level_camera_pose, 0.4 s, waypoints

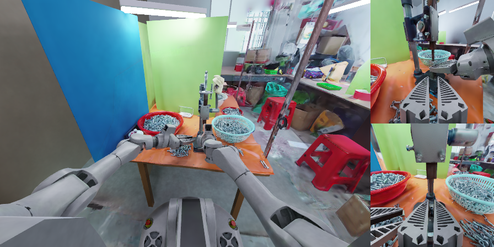R 118 511 731, 1 41 91, 100 0 -1, 15. L 39 506 685, 81 30 50, 52 0 -85, 25. Base. Camera 594, 0 50 87, 100 0 0
R529628433501541591600500499015 L510626421581530550552500415025 B500500500

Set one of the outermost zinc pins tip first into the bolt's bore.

R531625426499542591600500501016 L510626421581530550552500415027
